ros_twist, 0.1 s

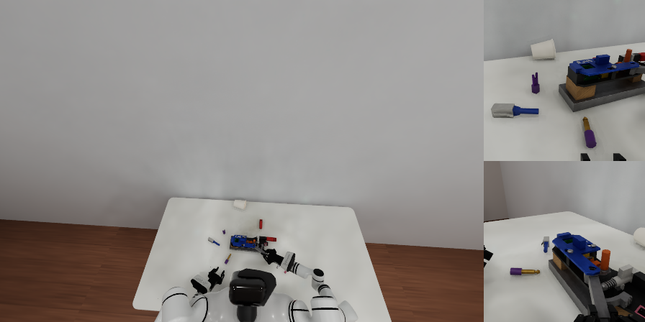R 316 -94 70, 46 79 -41, 86 -51 0, 14. L 210 163 45, 73 -35 -58, -43 -90 0, 34. Camera -51 22 1338, 66 3 -75, 4 -100 0

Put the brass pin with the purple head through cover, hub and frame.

right_twist: {linear: {x: 0.000, y: 0.000, z: 0.000}, angular: {x: 0.00, y: 0.00, z: 0.00}}
right_gripper: {position: 0.000}
left_twist: {linear: {x: 0.065, y: -0.037, z: -0.021}, angular: {x: 0.00, y: 0.00, z: 0.00}}
left_gripper: {position: 0.034}
